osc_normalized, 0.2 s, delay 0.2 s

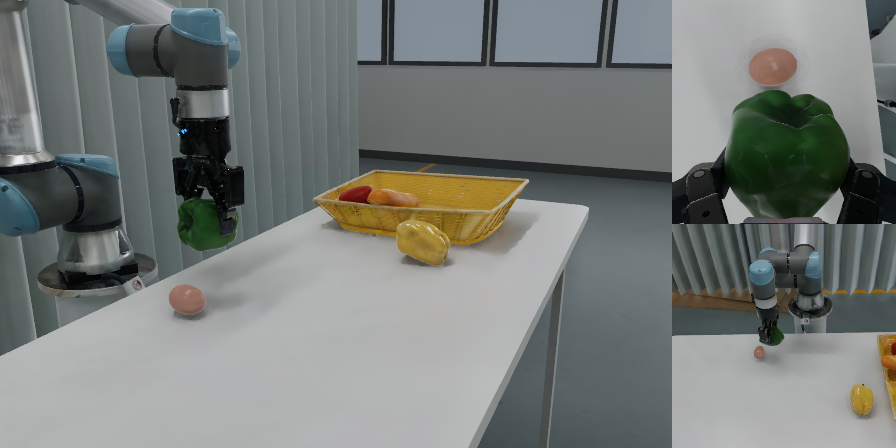R 443 98 121, 0 0 -100, -96 -28 0, 73. Camera 1364 -224 393, -83 49 -27, 51 86 0

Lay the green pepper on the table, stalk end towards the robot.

[0.120, -0.163, -0.050, 0.000, 0.001, -0.388, 0.25]
